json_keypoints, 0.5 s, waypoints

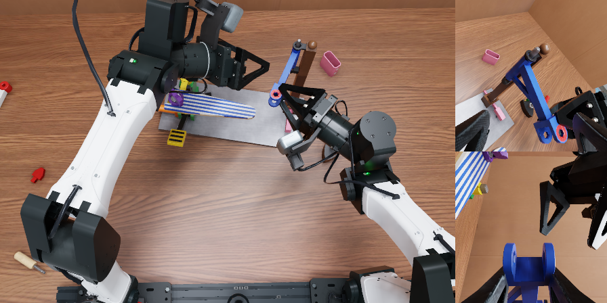R 365 -85 253, 65 76 0, -1 1 100, 34. L 410 -21 302, 25 -87 -43, -66 -47 58, 69. Camera 27 32 912, 33 -1 -95, -2 -100 0
{"right": {"points": [287.1, -175.8, 253.4, 365.6, -85.1, 226.3, 365.1, -84.5, 280.2]}, "left": {"points": [380.2, 83.2, 353.5, 380.8, -42.3, 328.4, 439.9, 0.1, 276.5]}}

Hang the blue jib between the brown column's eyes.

{"right": {"points": [287.0, -175.7, 252.6, 365.3, -84.9, 241.6, 365.3, -84.7, 261.6]}, "left": {"points": [380.2, 83.4, 353.5, 380.6, -42.3, 328.4, 440.0, 0.5, 276.1]}}
